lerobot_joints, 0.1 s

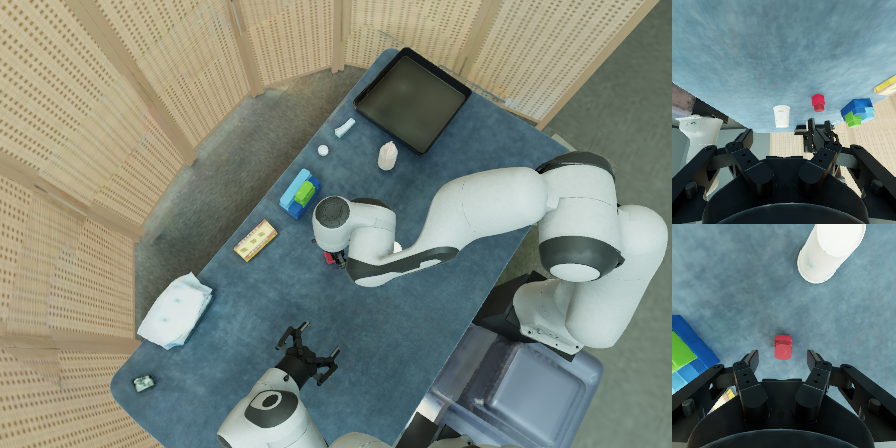R joints 3 25 18 -116 -12 139 106, 563 -39 99, 1 0 -100, -85 53 -1, 66. L joints -4 9 17 -135 -58 108 -79, 452 171 168, -5 -82 -58, 100 -8 2, 85. Camera 398 184 1262, 16 -24 -96, -82 -57 0
{"right_j1.pos": 3.2, "right_j2.pos": 24.8, "right_j3.pos": 18.3, "right_j4.pos": -116.1, "right_j5.pos": -11.9, "right_j6.pos": 139.4, "right_j7.pos": 105.6, "right_grip.pos": 78, "left_j1.pos": -3.7, "left_j2.pos": 9.0, "left_j3.pos": 16.8, "left_j4.pos": -135.3, "left_j5.pos": -58.1, "left_j6.pos": 107.5, "left_j7.pos": -79.2, "left_grip.pos": 100}

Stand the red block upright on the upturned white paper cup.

{"right_j1.pos": 3.2, "right_j2.pos": 26.0, "right_j3.pos": 18.4, "right_j4.pos": -115.0, "right_j5.pos": -11.9, "right_j6.pos": 139.2, "right_j7.pos": 105.4, "right_grip.pos": 78, "left_j1.pos": -4.2, "left_j2.pos": 7.4, "left_j3.pos": 17.4, "left_j4.pos": -136.6, "left_j5.pos": -57.3, "left_j6.pos": 107.4, "left_j7.pos": -80.7, "left_grip.pos": 100}
